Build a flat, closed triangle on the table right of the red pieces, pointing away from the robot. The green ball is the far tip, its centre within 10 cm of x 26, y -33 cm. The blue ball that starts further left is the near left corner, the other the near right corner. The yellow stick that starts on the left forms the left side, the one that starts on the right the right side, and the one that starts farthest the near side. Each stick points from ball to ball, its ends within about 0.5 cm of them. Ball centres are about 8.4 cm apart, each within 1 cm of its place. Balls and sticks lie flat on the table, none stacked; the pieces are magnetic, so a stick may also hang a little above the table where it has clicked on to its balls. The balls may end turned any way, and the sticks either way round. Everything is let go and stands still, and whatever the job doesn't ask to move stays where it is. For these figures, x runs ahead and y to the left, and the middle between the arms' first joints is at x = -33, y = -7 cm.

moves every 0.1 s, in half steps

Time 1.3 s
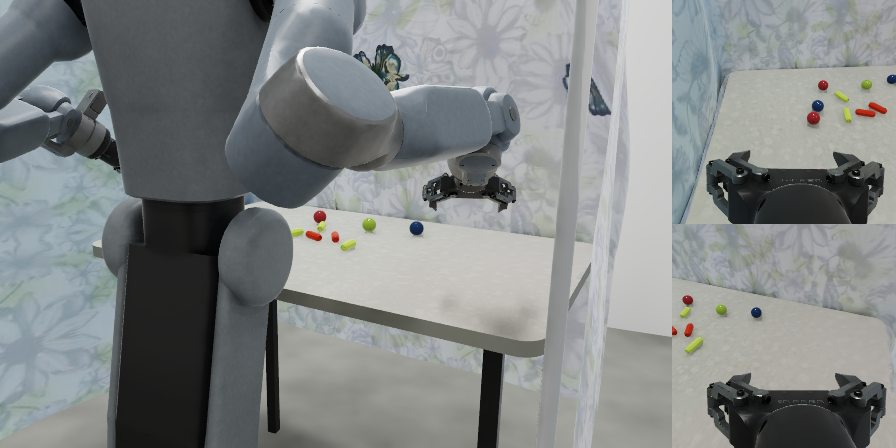C514 R560557505515556581598499482103e494512371 L409558572554557562576498435103e362525435

R484506521501508503494
R470512541504516506494
R452510557507516510490e493526516
R453510560505516509493e507522514
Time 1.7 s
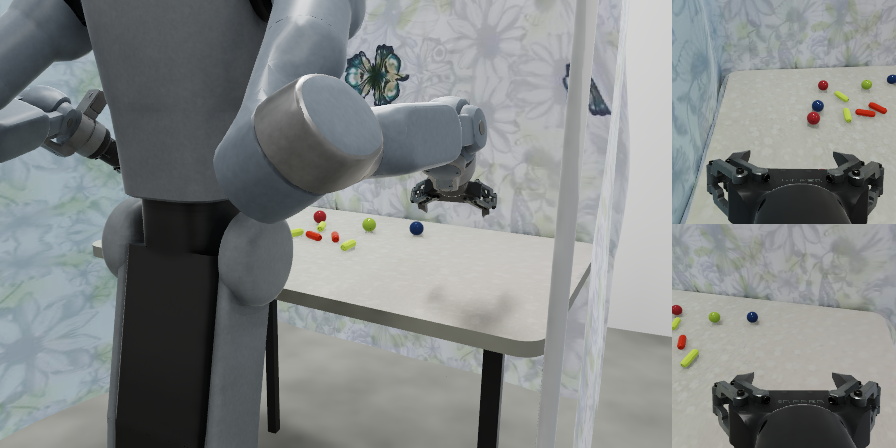C514 R555560512522556580596503471095e492517374 L409558572554557562576498435103e362525435

R449512558503512508490
R449508560503510508493
R452510557503508508489e517540530
R451508559501506507492e533536528
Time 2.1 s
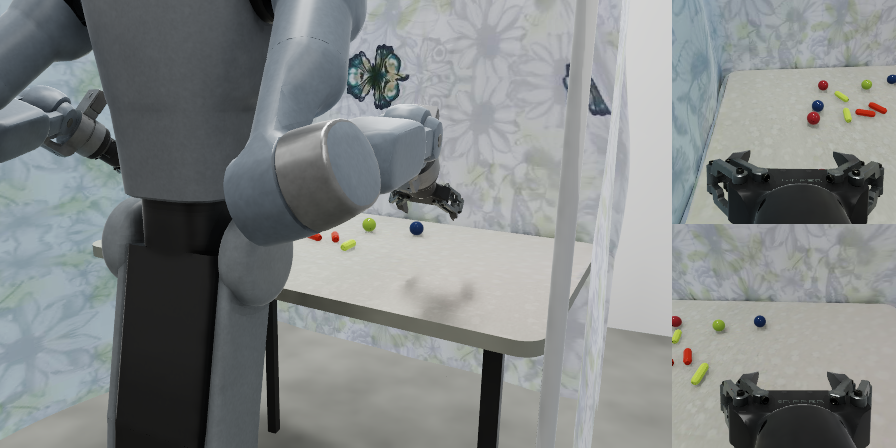C514 R546563523526556578593508464084e494525380 L409558572554557562576498435103e362525435

R450512557499504508489
R449510558499502508493
R453510556499502508490e570534538
R451514555497502507493
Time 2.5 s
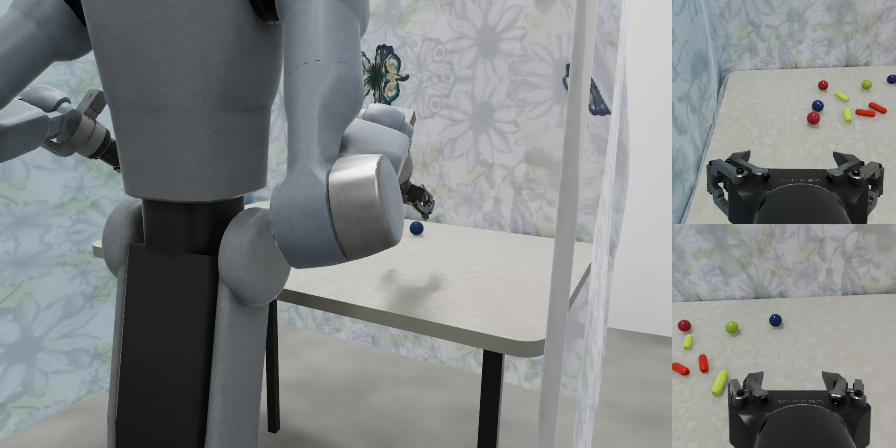C514 R537565534525559577591513460072e503533389 L409558572554557562576498435103e362525435

R451514555494502508490
R448514556492504512493e590538572
R452510553490506513489
R449510554488506517492
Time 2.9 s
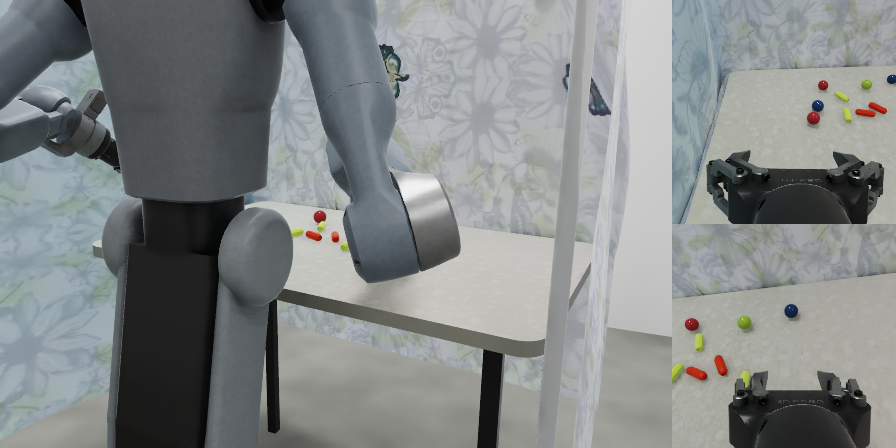C514 R526568544522567571587519455061e519541404 L409558572554557562576498435103e362525435

R451508555485504519489e572538623
R452508553481504522493e556534633
R454506554481504522490
R451506555480506524493
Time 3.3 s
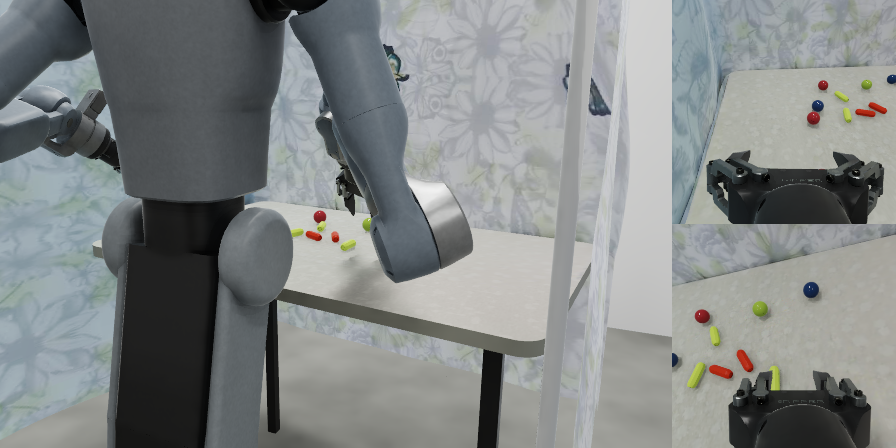C514 R516571553512579560582527449050e528548428 L409558572554557562576498435103e362525435

R449506554483506523489e495522618
R452506553485504519492e565484613
R452508548487506514490
R460508545489506506493
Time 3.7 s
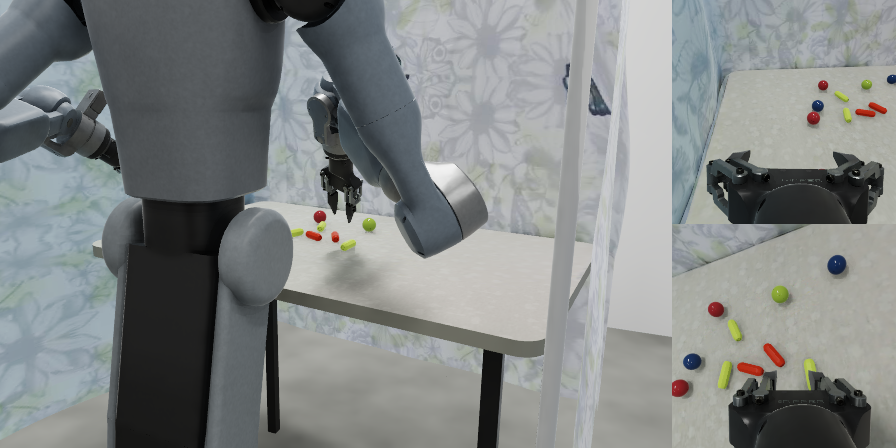C514 R504572563502586551575533442038e539544452 L409558572554557562576498435103e362525435

R452508544490504502495e610412626
R453506545489506500500
R455504546488506497500
R451504546486506496500e529402640
